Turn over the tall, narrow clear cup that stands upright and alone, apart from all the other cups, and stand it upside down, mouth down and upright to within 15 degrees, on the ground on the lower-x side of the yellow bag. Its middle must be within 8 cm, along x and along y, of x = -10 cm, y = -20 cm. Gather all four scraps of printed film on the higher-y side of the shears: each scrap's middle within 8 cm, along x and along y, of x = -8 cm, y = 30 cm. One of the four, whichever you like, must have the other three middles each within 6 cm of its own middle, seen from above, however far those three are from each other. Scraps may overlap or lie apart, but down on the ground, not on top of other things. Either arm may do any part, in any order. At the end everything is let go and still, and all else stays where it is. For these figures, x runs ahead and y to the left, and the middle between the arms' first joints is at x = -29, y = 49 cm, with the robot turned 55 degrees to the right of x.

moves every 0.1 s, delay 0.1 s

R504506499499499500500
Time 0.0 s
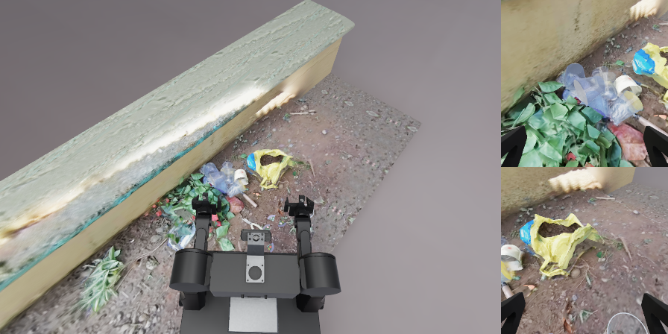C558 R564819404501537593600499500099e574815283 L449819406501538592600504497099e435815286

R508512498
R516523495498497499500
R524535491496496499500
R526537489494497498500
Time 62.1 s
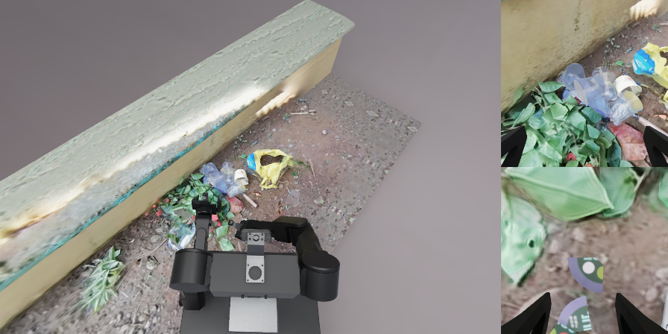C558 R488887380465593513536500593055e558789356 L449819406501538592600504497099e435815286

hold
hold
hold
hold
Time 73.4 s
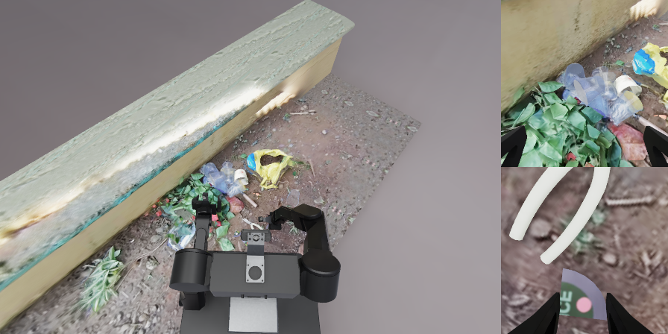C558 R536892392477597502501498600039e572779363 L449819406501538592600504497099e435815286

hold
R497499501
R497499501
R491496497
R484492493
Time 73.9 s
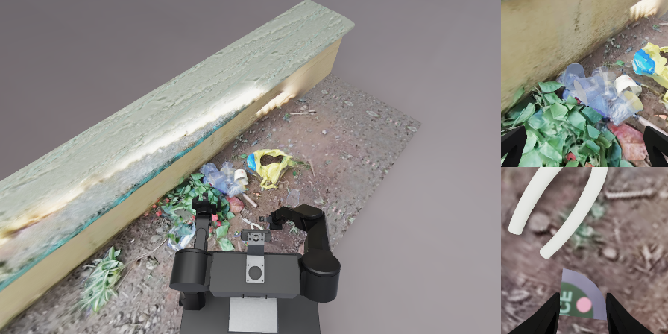C558 R536892392477597502501498600039e573779363 L449819406501538592600504497099e435815286

R474490486
R471491482499500502500
R468492479
R466497476
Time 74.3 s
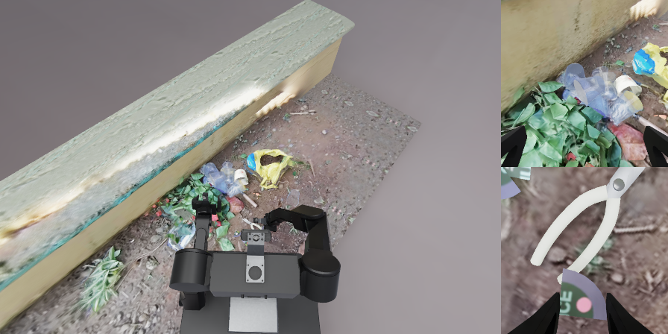C558 R525888388477597504502497600039e574779362 L449819406501538592600504497099e435815286

R465501475
R462505470497499501500
R465505471496498502500
R463504472497498503500
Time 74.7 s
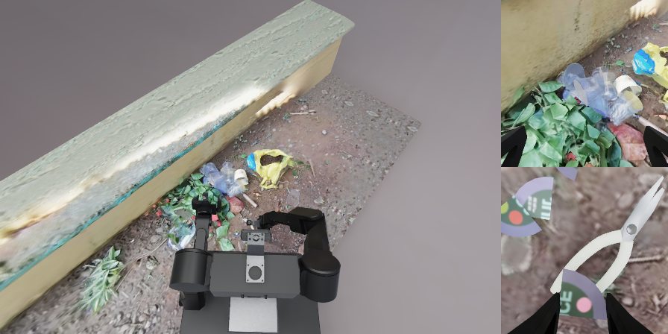C558 R514887382477597503502498600039e571781361 L449819406501538592600504497099e435815286

R467504475
R462505469
R466504471497498502500
R465507473497498502500
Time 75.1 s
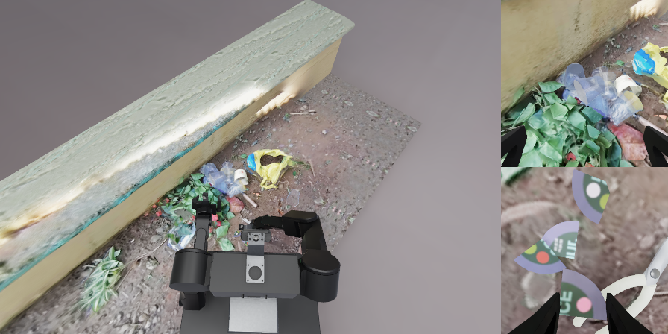C558 R504888376476597502502498600039e565784360 L449819406501538592600504497099e435815286

R468512476
R466515473
R472520475
R482524482
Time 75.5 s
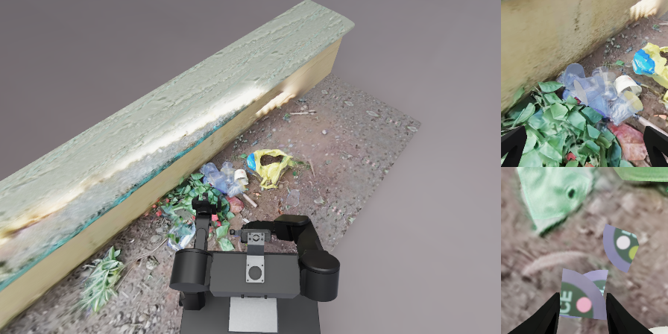C558 R491891370474597501502500600039e557788357 L449819406501538592600504497099e435815286

R494519489
R500512491499500498516
R501506493499499499516
R500505492499499499511
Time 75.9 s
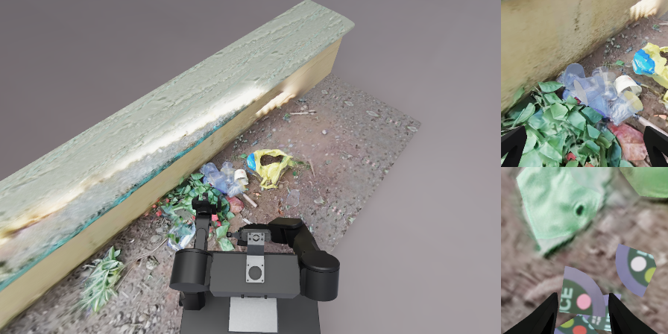C558 R490895369475597501503500600052e552790355 L449819406501538592600504497099e435815286

R498504492
R498504492
R498504492
R498503494
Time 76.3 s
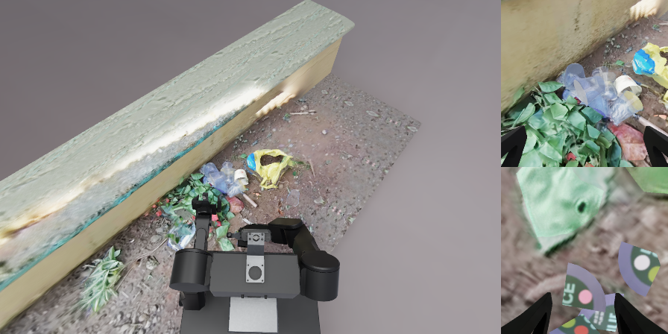C558 R490896368475597501503500600053e552790355 L449819406501538592600504497099e435815286

R498496497
R500490500
R503478502
R511469507
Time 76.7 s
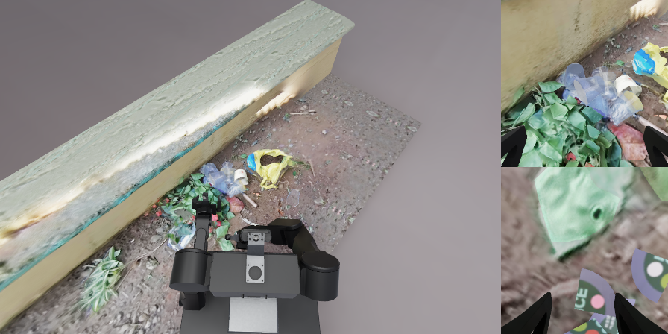C558 R488893364477597499501501600053e553790355 L449819406501538592600504497099e435815286

R513476513
R507486515
R501493508
R501495506
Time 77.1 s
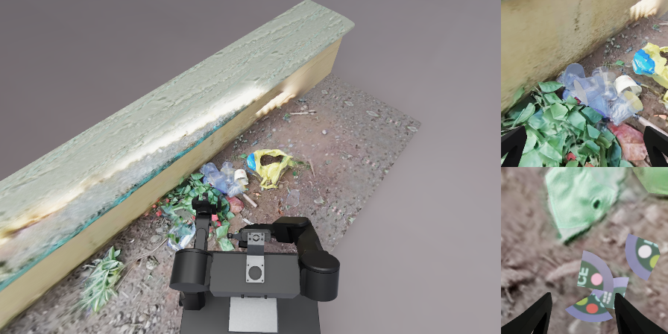C558 R492889365476597499501501600053e559788357 L449819406501538592600504497099e435815286

R501495506
R501496507
R502496507
R503497507
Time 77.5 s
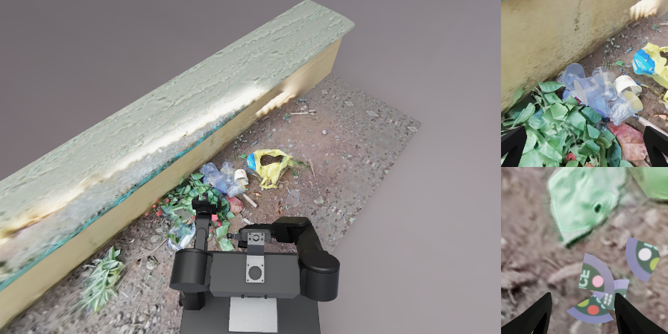C558 R491888366476597499501501600053e559788357 L449819406501538592600504497099e435815286

R503499505
R503501502
R503501501
R502501501
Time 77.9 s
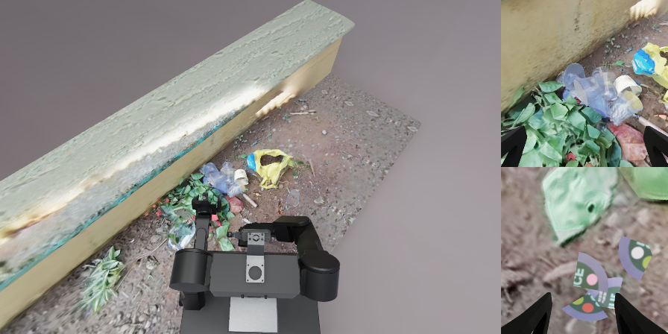C558 R491887367476597500502501600053e559788357 L449819406501538592600504497099e435815286

hold
hold
hold
hold
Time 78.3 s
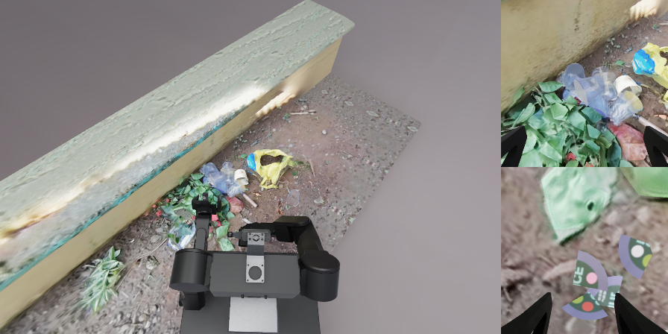C558 R492887367476597500502501600053e560788357 L449819406501538592600504497099e435815286

hold
hold
hold
hold
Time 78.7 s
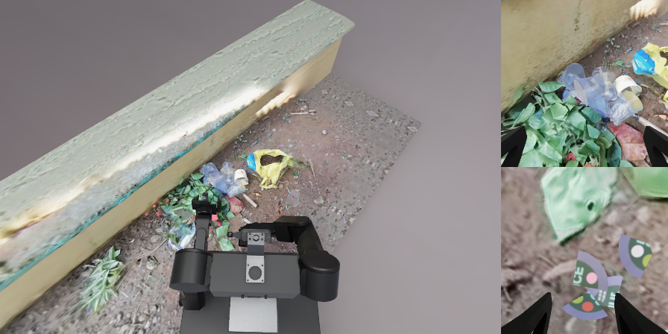C558 R492887367476597500502501600053e560788357 L449819406501538592600504497099e435815286

hold
hold
hold
hold
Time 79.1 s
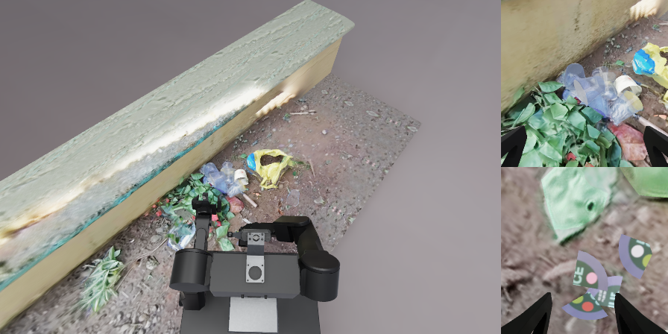C558 R492887367476597500502501600053e560788357 L449819406501538592600504497099e435815286

hold
hold
hold
hold
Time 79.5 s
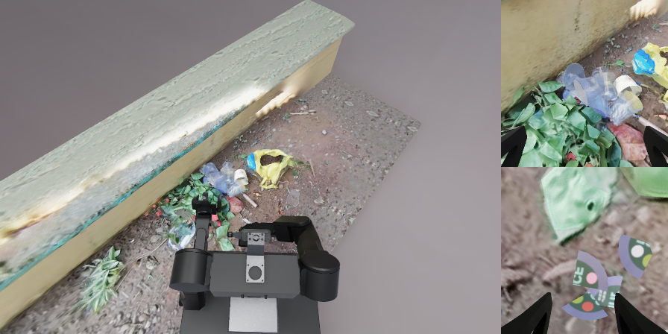C558 R492887367476597500502501600053e560788357 L449819406501538592600504497099e435815286

done
